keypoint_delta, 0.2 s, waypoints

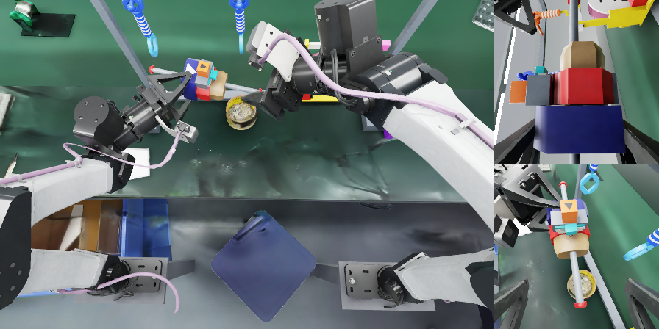R 10 439 304, -76 55 35, 34 -13 93, 83. L -129 498 328, 76 -1 65, -8 99 10, 60. Camera 715, -1 95 30, 100 2 0

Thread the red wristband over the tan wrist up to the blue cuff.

R541516500483472535524487526 L493501483497459502491539511
